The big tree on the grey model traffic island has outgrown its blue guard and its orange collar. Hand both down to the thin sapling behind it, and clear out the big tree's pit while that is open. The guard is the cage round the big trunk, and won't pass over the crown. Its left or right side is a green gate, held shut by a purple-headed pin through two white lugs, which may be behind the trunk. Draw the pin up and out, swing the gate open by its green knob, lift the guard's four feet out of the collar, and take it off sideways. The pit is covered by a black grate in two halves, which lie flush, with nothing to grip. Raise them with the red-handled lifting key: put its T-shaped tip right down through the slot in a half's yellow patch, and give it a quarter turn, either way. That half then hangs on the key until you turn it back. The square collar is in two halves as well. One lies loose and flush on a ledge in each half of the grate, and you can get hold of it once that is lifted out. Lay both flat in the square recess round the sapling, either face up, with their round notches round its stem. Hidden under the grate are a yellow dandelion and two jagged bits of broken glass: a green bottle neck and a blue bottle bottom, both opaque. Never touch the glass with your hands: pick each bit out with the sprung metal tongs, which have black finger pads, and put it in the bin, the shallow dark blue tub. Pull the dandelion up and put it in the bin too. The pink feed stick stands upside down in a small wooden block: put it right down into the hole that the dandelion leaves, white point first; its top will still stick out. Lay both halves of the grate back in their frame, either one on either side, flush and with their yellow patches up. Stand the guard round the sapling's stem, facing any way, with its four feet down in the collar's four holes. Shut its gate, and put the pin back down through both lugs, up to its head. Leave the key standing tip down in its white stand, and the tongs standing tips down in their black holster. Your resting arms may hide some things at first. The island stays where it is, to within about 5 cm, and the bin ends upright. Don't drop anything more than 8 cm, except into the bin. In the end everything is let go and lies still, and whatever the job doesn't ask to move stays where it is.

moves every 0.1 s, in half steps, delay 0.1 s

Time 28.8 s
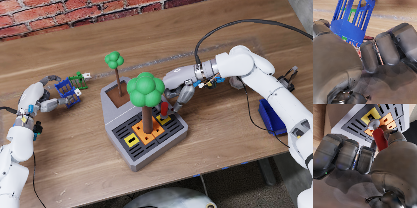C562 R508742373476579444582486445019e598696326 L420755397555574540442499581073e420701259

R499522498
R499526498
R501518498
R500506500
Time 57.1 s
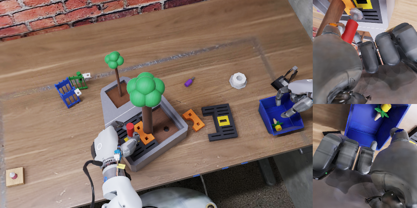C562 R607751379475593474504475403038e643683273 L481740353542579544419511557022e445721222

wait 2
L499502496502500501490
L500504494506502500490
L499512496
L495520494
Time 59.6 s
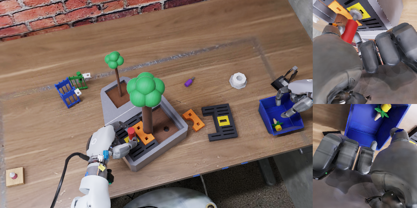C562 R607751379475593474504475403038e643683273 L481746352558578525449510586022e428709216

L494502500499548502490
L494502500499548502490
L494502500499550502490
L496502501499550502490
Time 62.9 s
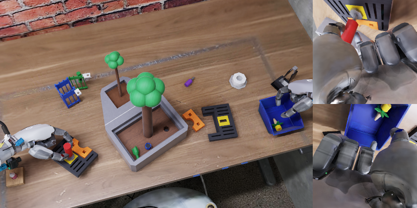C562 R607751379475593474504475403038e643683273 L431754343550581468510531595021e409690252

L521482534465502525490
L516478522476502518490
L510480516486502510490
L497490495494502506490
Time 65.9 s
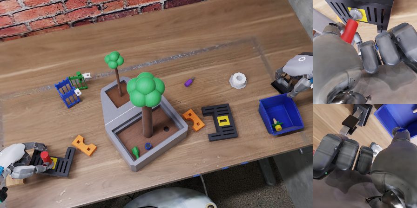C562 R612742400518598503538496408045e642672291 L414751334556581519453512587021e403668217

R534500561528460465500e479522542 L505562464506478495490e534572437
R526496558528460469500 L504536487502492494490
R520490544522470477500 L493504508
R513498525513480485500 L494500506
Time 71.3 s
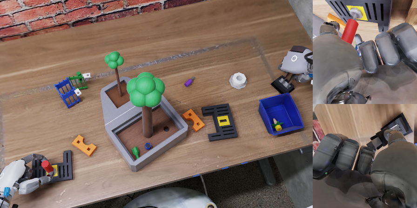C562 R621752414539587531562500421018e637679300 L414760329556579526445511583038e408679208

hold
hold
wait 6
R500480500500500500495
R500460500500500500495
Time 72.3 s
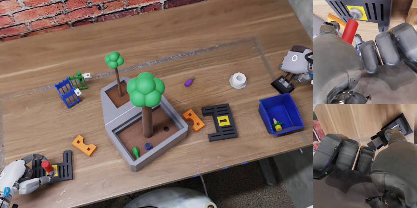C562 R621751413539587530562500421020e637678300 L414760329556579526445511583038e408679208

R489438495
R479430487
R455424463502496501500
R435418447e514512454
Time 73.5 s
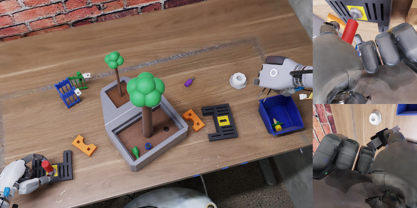C562 R581716376523586546587503451017e642680283 L414760329556579526445511583038e408679208

R409512401508430502500
R405516408509426505500e498502508
R390520421506434506500e504484514
R377522416507434504500e498484527
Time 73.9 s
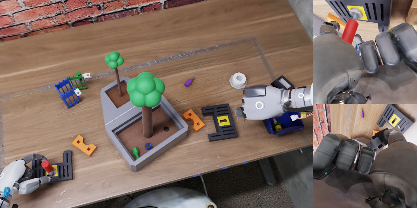C562 R564720360498583556600506494017e640683285 L414760329556579526445511583038e408679208

R363526421503444503500
R363518441503458503500
R362518458503468503500
R361518464501474502500e478448594
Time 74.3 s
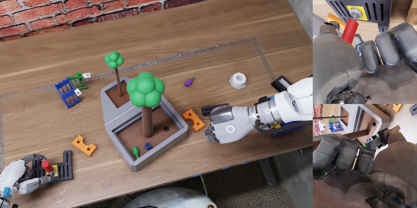C562 R538725348479581554596508525017e638680296 L414760329556579526445511583038e408679208

R358516471500480500500e453482607
R358518478500482500500
R345512482501484502500
R348508483501488502500e387550597
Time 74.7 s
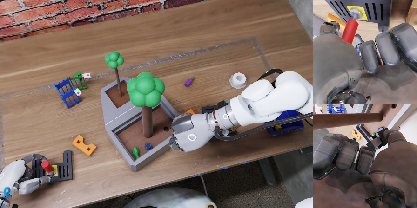C562 R510728345473581553593508535017e626682313 L414760329556579526445511583038e408679208

R375516493500492500500e400530574
R388524497500494500500
R429532506
R462534507
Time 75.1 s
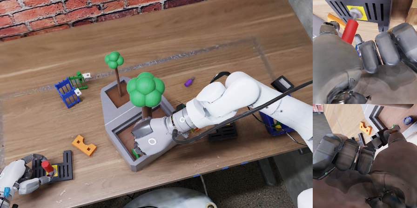C562 R491732345471580552592508539017e610689325 L414760329556579526445511583038e408679208

R488522505e494496506
R493506496e500492506
R496496499
R496494499
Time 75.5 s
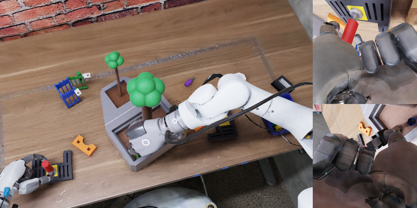C562 R488736346472581552592507539017e607690326 L414760329556579526445511583038e408679208

R496496499
R497496497
R497496497
R496496499
R496496499
R496496499
R496496499
R496496499
R498496499
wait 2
R498498499500500500508
R498498499500500500508
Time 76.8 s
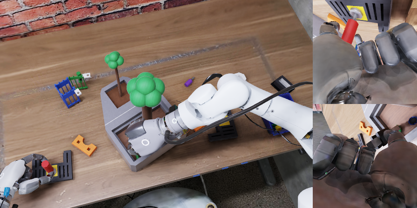C562 R488736345471581552592508539019e607690326 L414760329556579526445511583038e408679208

hold
hold
hold
hold
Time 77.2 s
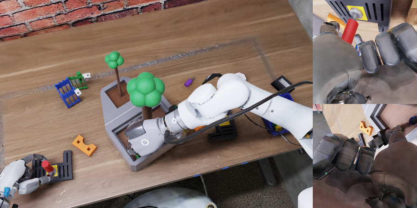C562 R488735345471580552592508539022e607690326 L414760329556579526445511583038e408679208

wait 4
R499512496500498500500
R499522491502496501500
R500530492
R500532492
R501530496
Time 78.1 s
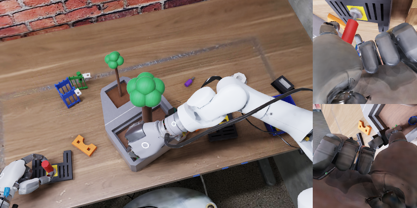C562 R487740345470580553591507541022e607691325 L414760329556579526445511583038e408679208

R501530496e508500494
R501518496e507498498
R502510499
hold
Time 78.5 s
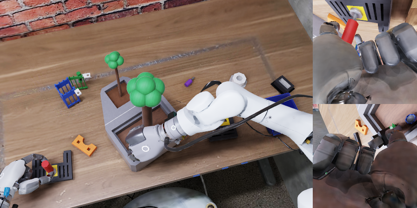C562 R487743344470580552591508541022e607692324 L414760329556579526445511583038e408679208

hold
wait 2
R500500500500500500477
R500500500500500500477
R500500500500500500486
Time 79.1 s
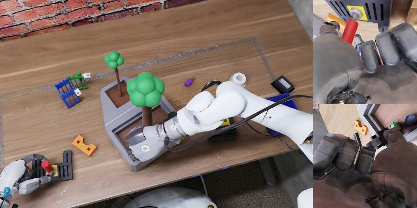C562 R487744344470580552591508541017e607692324 L414760329556579526445511583038e408679208

R500500500500500500486
R500500500500500500486
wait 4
R500488500
R500476500
R501456502508500507490
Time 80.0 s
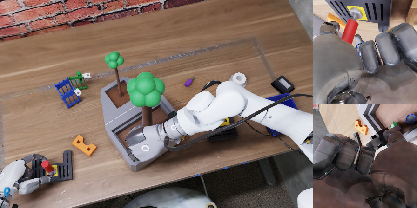C562 R487742344470580552591508540017e609691324 L414760329556579526445511583038e408679208

R501442502515500511490
R513444498514502510490
R525452495510502507490
R567460493505506504490
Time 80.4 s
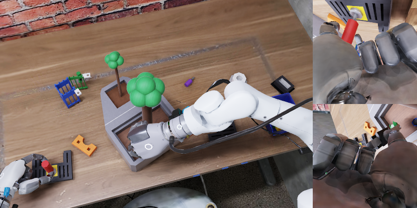C562 R490732344466573559591510540017e617686321 L414760329556579526445511583038e408679208

R601464491499510502490
R627470495498514499490
R633472495498516499490
R639478498497518497490
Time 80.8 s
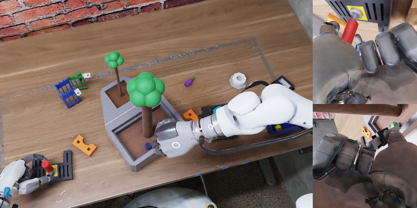C562 R513724344470574560594512531017e633673309 L414760329556579526445511583038e408679208

R639484498495518494490e552526363
R655484506492522498490e535608352
R697480525491532495490e534610333
R735488551490544493490e533582330
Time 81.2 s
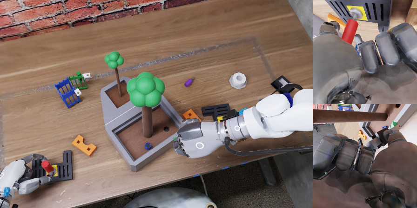C562 R525722342472575560595513528017e642669293 L414760329556579526445511583038e408679208

R755498563488550492490e529550344
R747508573486552491490e525516376
R714512574485550493490e518488422
R660514572489540495490
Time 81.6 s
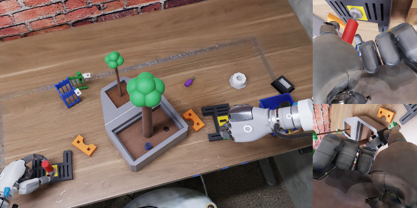C562 R566723355493580559599510498017e645676275 L414760329556579526445511583038e408679208

R628516566490534497490
R623522569489534496490
R620524572489534496490e510454516
R618526578490534497490e508446528
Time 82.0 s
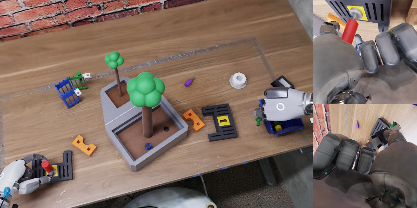C562 R590726369508584553596507475017e647672274 L414760329556579526445511583038e408679208

R617532576489534496490
R603542567488532498490
R588546562490528499490
R553556537494516498490
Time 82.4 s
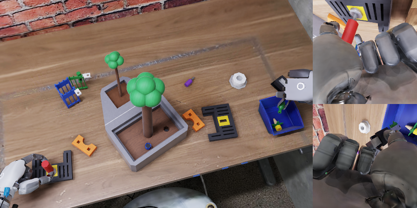C562 R610733384520587544589503454017e647666280 L414760329556579526445511583038e408679208

R524562516498508499490
R507564498
R503556497
R499532498e495522503
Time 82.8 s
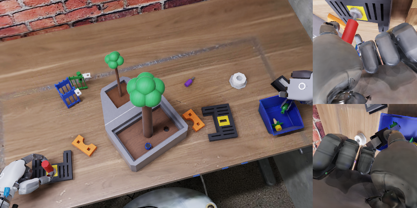C562 R613744386521588543587503451017e646666283 L414760329556579526445511583038e408679208

R498510499e497518503
R495496503
R497496503
hold
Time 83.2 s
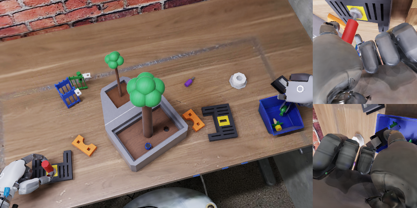C562 R613746386521588543587503451017e646668283 L414760329556579526445511583038e408679208

hold
R498498499498500499514
R498498499498500499508
R500500500500500500506
hold
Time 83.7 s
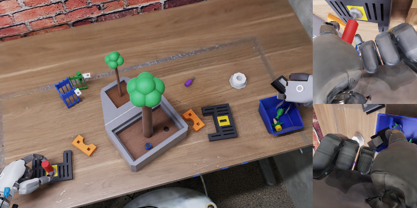C562 R613746386522588543587502451022e646668283 L414760329556579526445511583038e408679208

hold
hold
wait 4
R500480500
R500460500
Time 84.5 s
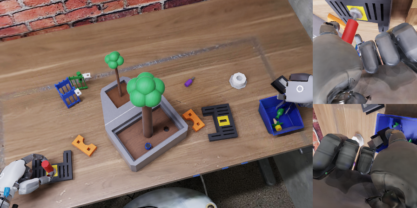C562 R613745386522588542587502451022e646668283 L414760329556579526445511583038e408679208

R496444501
R492440498500498500500
R465448479502490499500
R436456462504486499500
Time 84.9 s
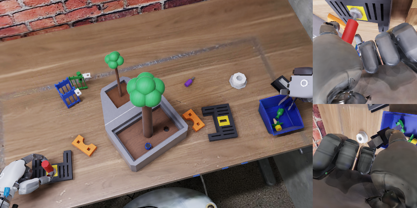C562 R611734384521587544588502453022e646667281 L414760329556579526445511583038e408679208

R405466440502480499500
R393470432505476497500
R384474427505472497500
R385478425505472497500
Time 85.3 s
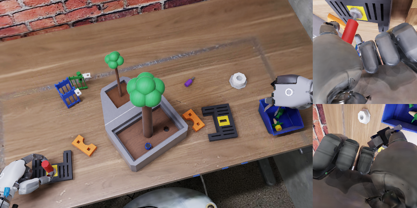C562 R591728372515586549594503466022e647669277 L414760329556579526445511583038e408679208

R385482425505472497500e505484489
R384484427505474497500e504480499
R382488426503474497500
R382492428503472497500
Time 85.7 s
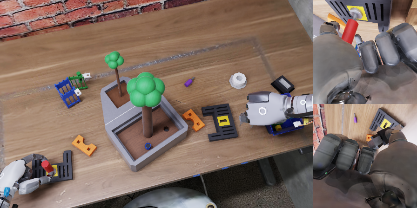C562 R568725358507584553599502483022e647666277 L414760329556579526445511583038e408679208

R379498432503470497500
R378502433503472497500
R374506447505472497500e479462575
R371510458505472497500e468450599
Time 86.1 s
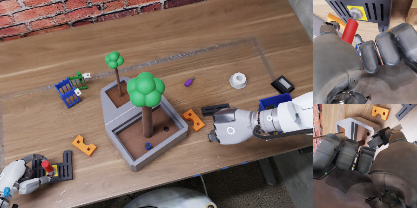C562 R543724346498582557600501503022e645661286 L414760329556579526445511583038e408679208

R365510471504472499500
R424508489502484499500
R399508496502482499500e435624610
R359508503505476497500e388672639
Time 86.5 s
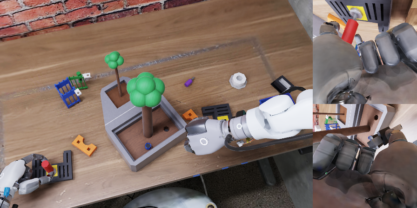C562 R530727344494582557599500511022e638663301 L414760329556579526445511583039e408679208

R315512502505466497500e339678664
R296516503507458498500e313644667
R300524506510458495500e310598649
R363532504508470494500e364548596
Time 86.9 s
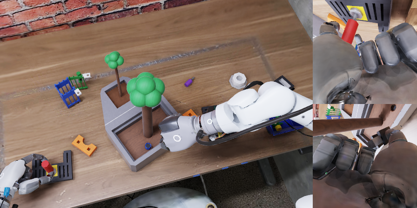C562 R503731347485580558597500525022e623684316 L414760329556579526445511583039e408679208

R442538505501486496500
R495530511
R498510501
hold
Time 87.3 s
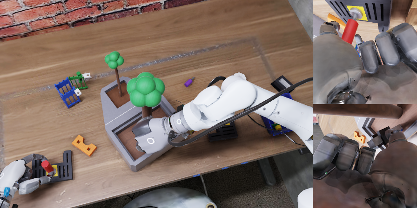C562 R495735348483580557595498530022e610689325 L414760329556579526445511583039e408679208

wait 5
R501510498499500502500
R501520496499500504500
R502530494
R501530496
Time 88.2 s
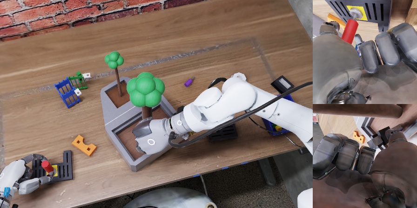C562 R495738348482580557595499531022e610690324 L414760329556579526445511583039e408679208

R501528498
R499528498
R499518496e507498496
R499508496e506494500
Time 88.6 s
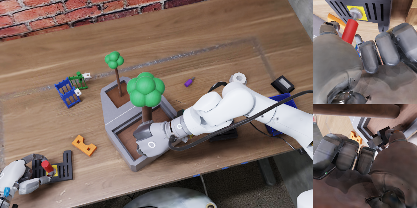C562 R495743348482580557595500531022e611692322 L414760329556579526445511583039e408679208

hold
hold
hold
R500498500499500502478
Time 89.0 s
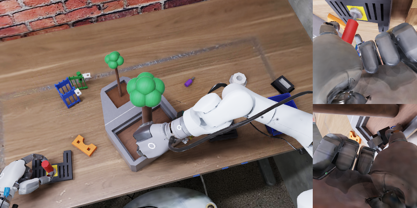C562 R495744348482580557595500531022e611691322 L414760329556579526445511583039e408679208

R500498500500500500478
R501500502502502501486
R500500500500500500486
R501500498500500500486
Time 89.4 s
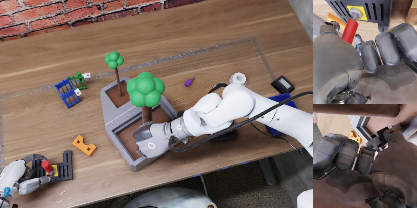C562 R495743348482580557595500530017e611691322 L414760329556579526445511583039e408679208

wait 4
R500490500
R500478500
R504456499509500505490
R507442496516500509490
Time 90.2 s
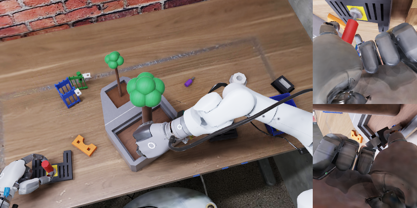C562 R496739347481579558595500530017e613689322 L414760329556579526445511583039e408679208

R519440491514500510490
R530446490510502509490
R570448505505506506490
R600448510501508502490
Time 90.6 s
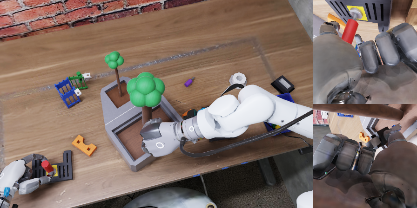C562 R503728345477574563596505529017e624680316 L414760329556579526445511583039e408679208

R624452525501512498490
R630456525498514499490
R636470533499520498490e559468388
R644478534494522498490e533566393
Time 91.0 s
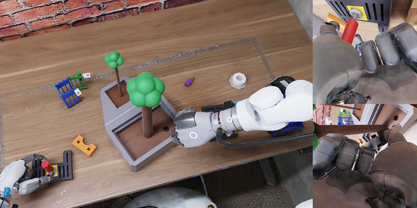C562 R524720350482574564598505521017e639665301 L414760329556579526445511583039e408679208

R670484546490532499490e526596389
R698490565490542499490e524578388
R702508572488548498490e520548401
R678520567486546498490
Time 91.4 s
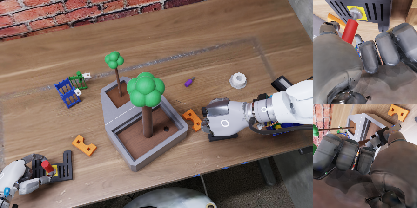C562 R553719359495579562600505501017e643675287 L414760329556579526445511583039e408679208

R648524556488538498490
R637524552490534499490
R636526548490534499490e513482472
R635526545490532499490e515468477
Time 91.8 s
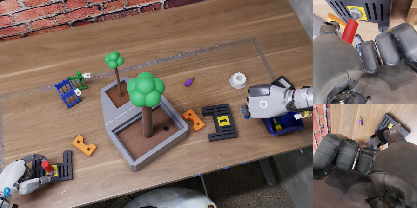C562 R580724369510583555597504476017e645677279 L414760329556579526445511583039e408679208

R639530538490528499490
R639532536490528499490
R621536529492524500490
R607540526494520500490e509464499
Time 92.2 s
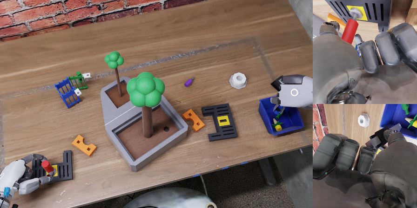C562 R607730377521586547591500459017e646673277 L414760329556579526445511583039e408679208

R563552513495512503490e509466497
R539566503496506499490
R513570491
R504558495
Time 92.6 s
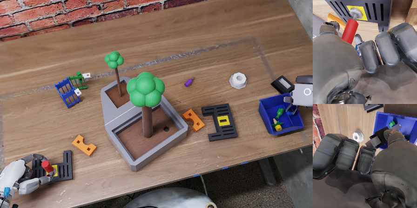C562 R615741380523586545589501454017e647670277 L414760329556579526445511583039e408679208

R499534496
R501514496
hold
hold
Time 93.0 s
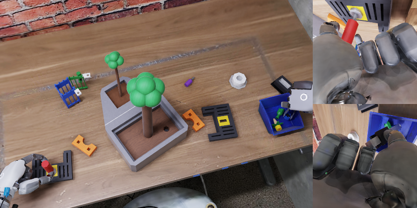C562 R615745379522587544589500454017e647671277 L414760329556579526445511583039e408679208

hold
R502500501500502500514
R502500501500500500507
R500500500500500500505
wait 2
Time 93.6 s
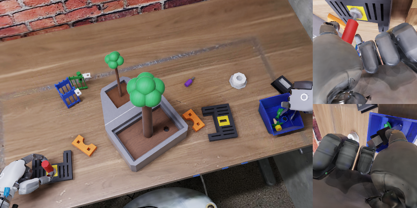C562 R616745379523587544589500454022e647671277 L414760329556579526445511583039e408678208

hold
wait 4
R500482500 L487484494
R500464500 L476468489
R501448504 L459462483493498508500e502474473
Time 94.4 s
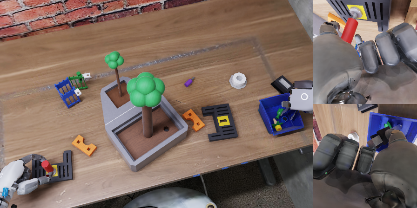C562 R615742379523587544589500454022e647670277 L412757329556578527445511583039e408676206

R503444505 L450470480487494515500e507476462
R507450533501506498500 L434490484476486530500
R510458562502512499500e497458545 L424512487463482545500
R521474594502522499500e488450565 L435508499464486543500
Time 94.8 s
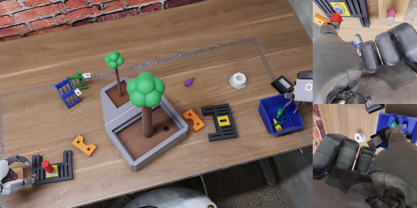C562 R615733383523587544588501452022e646667280 L401755325541589518437513577039e408671203

R532490608499530498500 L450496514471490535500e488486526
R539512600497536497500 L461494519471488533500e486494538
R540526588499540498500 L470488524473486534500
R528560567497536497500e485516541 L480496517466486542500
